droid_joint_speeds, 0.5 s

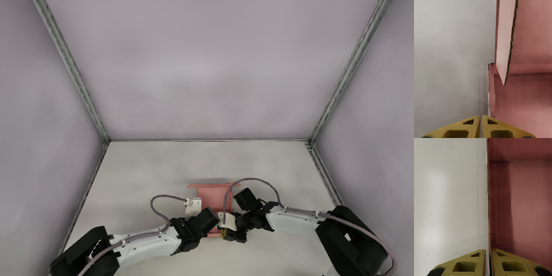R joints 36 97 47 -16 -31 -47, 225 -30 37, -4 63 -78, 100 1 -4, 1. L joints -54 90 46 -20 -31 -46, 267 82 68, 64 -1 -77, -1 -100 0, 0. Camera -73 42 861, 70 -2 -71, -1 -100 1

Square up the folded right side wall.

[0.00, 0.00, 0.00, 0.00, 0.00, 0.00, 1.00, -0.01, 0.04, 0.03, 0.01, 0.00, -0.01, 1.00]
